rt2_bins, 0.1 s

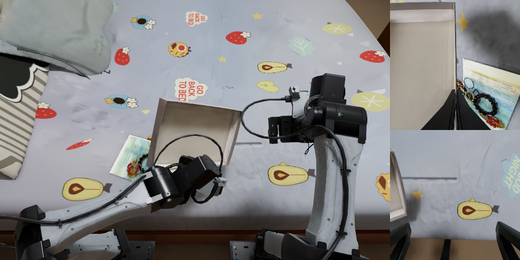R 276 -270 314, 47 0 -88, 3 -100 1, 98. L 220 -5 206, 67 -18 -72, -68 24 -70, 2. Camera -83 -9 869, 55 0 -84, 0 -100 0

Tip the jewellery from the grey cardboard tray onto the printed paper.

0 128 128 128 128 128 128 0 126 114 122 112 139 128 255
